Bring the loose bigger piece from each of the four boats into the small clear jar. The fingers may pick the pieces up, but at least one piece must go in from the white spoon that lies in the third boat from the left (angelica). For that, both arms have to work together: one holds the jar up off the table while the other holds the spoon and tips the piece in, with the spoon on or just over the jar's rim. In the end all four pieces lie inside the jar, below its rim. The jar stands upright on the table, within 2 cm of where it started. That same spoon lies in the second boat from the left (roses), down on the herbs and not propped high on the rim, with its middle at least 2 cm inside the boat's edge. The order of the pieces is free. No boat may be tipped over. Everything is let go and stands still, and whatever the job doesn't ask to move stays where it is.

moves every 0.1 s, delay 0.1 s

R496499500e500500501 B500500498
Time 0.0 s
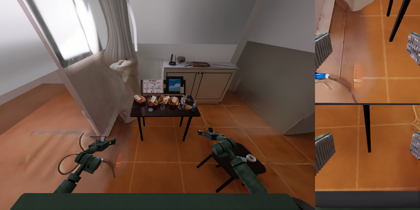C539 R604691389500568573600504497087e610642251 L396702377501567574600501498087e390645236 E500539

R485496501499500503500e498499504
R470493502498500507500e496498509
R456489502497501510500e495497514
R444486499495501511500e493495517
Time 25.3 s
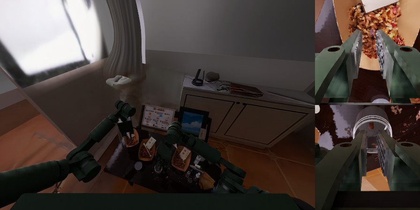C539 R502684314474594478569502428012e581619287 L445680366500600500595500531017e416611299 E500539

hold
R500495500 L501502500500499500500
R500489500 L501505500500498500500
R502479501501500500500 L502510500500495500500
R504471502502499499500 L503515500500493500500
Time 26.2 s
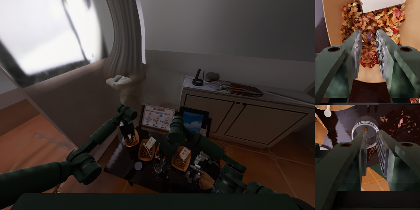C539 R510672316484598487574504433012e582616291 L447688366500600501592500540017e417613298 E500539

R545494516518487486500 L500506500
R546493516519486486500 L500504500
R539495513516489488500 L500502500500500500489
R530496511512491491500 L500501500500500500489
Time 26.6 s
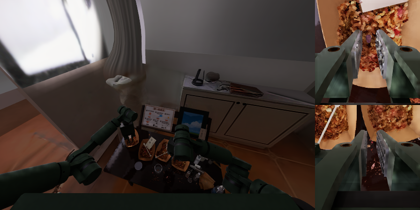C539 R529669323504599513586503450012e589616292 L447690366500600501592500540015e417613298 E500539

R520497507507494494500 L500501500500500500494
R512499504504497496500
R505500502502498498500
hold
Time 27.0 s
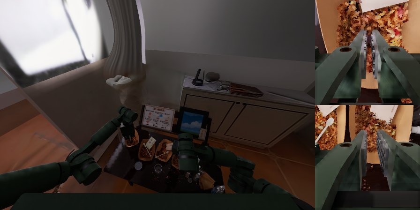C539 R537668325511597523590500456012e593616293 L447691366500600501592500540005e417613298 E500539

hold
hold
L500495500
L500490500
L501479499
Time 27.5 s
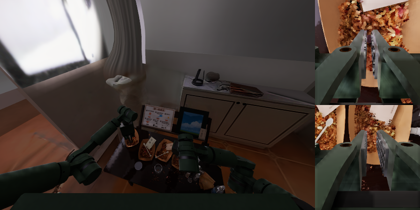C539 R537668325511597523590500457012e593616293 L447689366500600500592500540005e417613298 E500539

L502471499
L508471494500503498500
L513473488500506496500
L522484478500509495500
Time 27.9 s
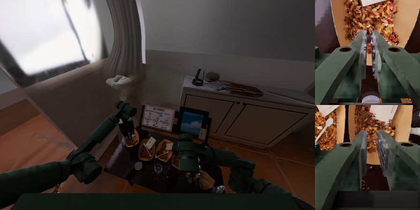C539 R537668325511597523590500457012e593616293 L449678364501600500593499537005e418613298 E500539

L528493471500511494500
L535498462500514492500
L540499457500517491500
L542499455499518491500
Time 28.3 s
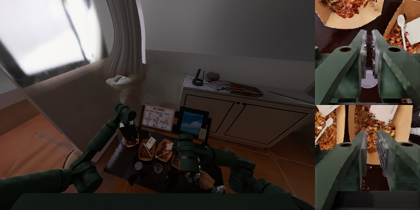C539 R537668325511597523590500457012e593616293 L462674350512599499598489519005e421619291 E500539

L542498454499517491500
L543498454500517490500
L543498454500517490500
L539498457500516491500
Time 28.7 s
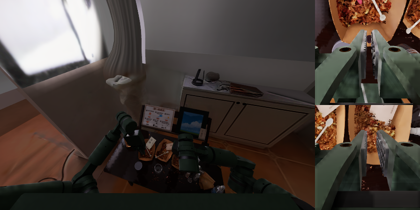C539 R537668325511597523590500457012e593616293 L480674330525597494597475493005e425626281 E500539

L536498461500515492500e501508487
L528499468499512494500e498505493
L521499475500509495500
L515499484500506497500
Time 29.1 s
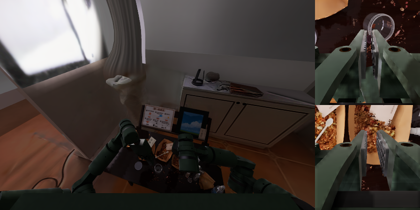C539 R537668325511597523590500457012e593616293 L494673315533594488590465474005e426629275 E500539

L509500490500504498500
L504499495
hold
hold
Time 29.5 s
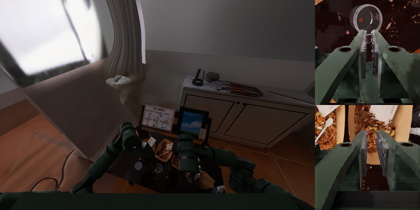C539 R537668325511597523590500457012e593616293 L497672312535593486587462470005e426630274 E500539

hold
L503504501
L506507502
L511513504
L516519506
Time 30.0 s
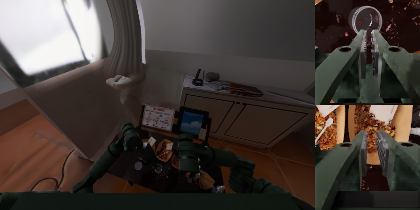C539 R537668325511597523590500457012e593616293 L499675312535593486587462470005e426630274 E500539

L511518504e497498506
L505516502e493500505
L501514501
L500511500
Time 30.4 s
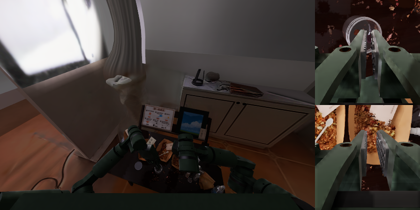C539 R537668325511597523590500457012e593616293 L503682314535593486587462470005e425630275 E500539

L500506500500500500506
L500502500500500500507
L500500500500500500505
hold
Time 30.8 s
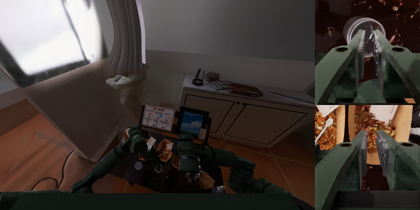C539 R537668325511597523590500457012e593616293 L503684314535593486587462470009e425630274 E500539

hold
hold
hold
L500495500
L500489500
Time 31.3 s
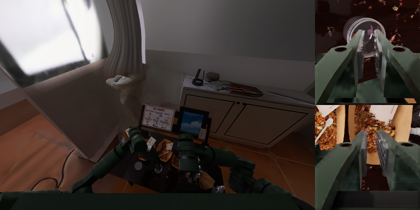C539 R537668325511597523590500457012e593616293 L503684314535593486587462470010e425630275 E500539

L499480502500501501500
L498473503501502501500
L494478509503508502513
L489487513504513504513e495484526
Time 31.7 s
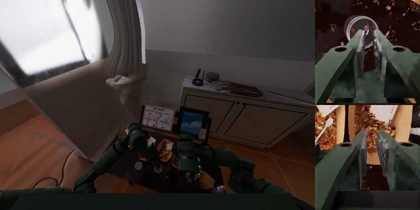C539 R537668325511597523590500457012e593616293 L502676315533593486587464466011e427627279 E500539

L481495521507518508510e492480531
L474501527510523510500
L472502530510527510500
L470502532511529511500
